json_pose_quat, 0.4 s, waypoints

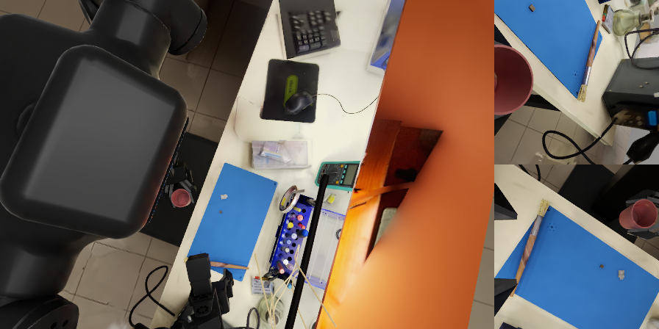R 207 -198 161, -16 25 -96, 86 51 -1, 61. L 34 -43 31, 49 -71 -51, -82 -57 0, 53. Camera 237 -18 952, -6 16 -99, 94 33 0
{"right": {"position": [0.207, -0.198, 0.161], "rotation": [0.133, -0.488, -0.860, -0.070], "gripper": 0.061}, "left": {"position": [0.034, -0.043, 0.031], "rotation": [0.230, 0.768, -0.404, 0.440], "gripper": 0.053}}

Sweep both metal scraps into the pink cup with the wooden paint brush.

{"right": {"position": [0.208, -0.195, 0.144], "rotation": [0.146, -0.374, -0.914, -0.051], "gripper": 0.058}, "left": {"position": [0.035, -0.045, 0.008], "rotation": [0.231, 0.767, -0.402, 0.443], "gripper": 0.038}}
